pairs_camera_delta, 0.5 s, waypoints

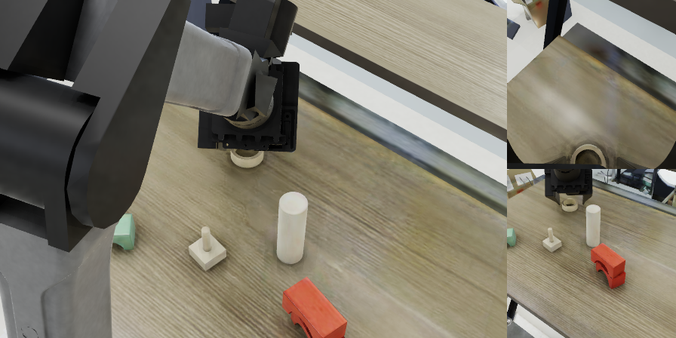R -4 -27 810, 5 0 100, 100 5 -5, 59. Camera 621, 0 -65 -76

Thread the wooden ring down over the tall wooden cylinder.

position x=-3 y=+4 z=+1 rotation rx=-0.5 ry=-0.5 rz=+0.0 grip=-29
